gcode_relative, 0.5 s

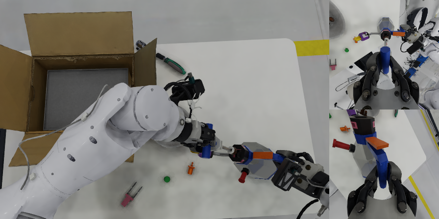R 357 -293 154, 61 49 -62, 78 -52 35, 17. L 394 -94 274, -15 -63 -77, -13 -76 64, 19. Camera 302 16 970, 24 -2 -97, -6 -100 0

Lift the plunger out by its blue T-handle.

T1 G91 G1 X6.1 Y-37.0 Z-5.9 A16.9 B-4.7 C-2.7 S0.0
T2 G91 G1 X-31.0 Y96.2 Z16.5 A-6.8 B-3.4 C-3.1 S0.0
